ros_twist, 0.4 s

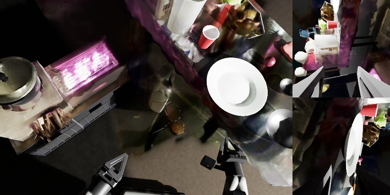R 528 -157 498, 92 1 -39, 39 0 92, 35. L 429 225 554, 82 -52 -24, -20 13 -97, 47. Base. Camera 418 205 1212, 33 -5 -94, 10 -99 9

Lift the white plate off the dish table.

right_twist: {linear: {x: 0.000, y: 0.000, z: 0.000}, angular: {x: 0.00, y: 0.00, z: 0.00}}
right_gripper: {position: 0.035}
left_twist: {linear: {x: 0.000, y: 0.000, z: 0.000}, angular: {x: 0.00, y: 0.00, z: 0.00}}
left_gripper: {position: 0.047}
cmd_vel: {linear: {x: 0.043, y: 0.023}, angular: {z: -0.057}}
